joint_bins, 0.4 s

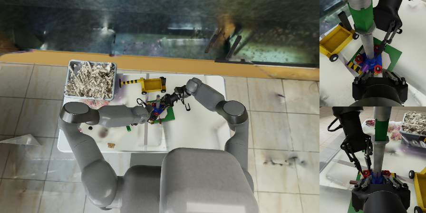R joints 6 74 -85 44 50 18 -56, 491 57 114, -24 67 -71, 94 35 2, 33. L joints -11 -53 91 -93 -91 22 -23, 444 74 94, 33 -30 -89, -68 -73 0, 25. Camera 70 47 1388, 32 0 -95, 5 -100 1

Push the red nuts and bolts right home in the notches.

134 121 128 134 129 126 122 136 118 141 127 108 125 135 122 114
